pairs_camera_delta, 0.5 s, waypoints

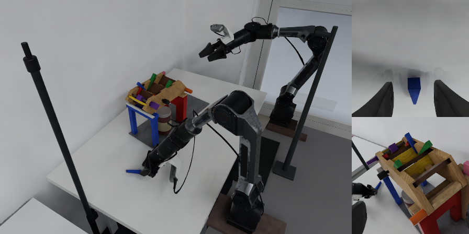R 128 -254 1038, -87 48 -7, -27 -37 89, 88. L -119 198 948, -60 59 54, -9 62 -78, 34. Camera 775, 0 -78 -63

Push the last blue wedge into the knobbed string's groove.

R: position x=+0 y=+0 z=+0 rotation rx=+0.1 ry=+0.0 rz=+0.1 grip=+1 | L: position x=-15 y=+6 z=+5 rotation rx=+0.5 ry=-1.2 rz=+0.1 grip=-1
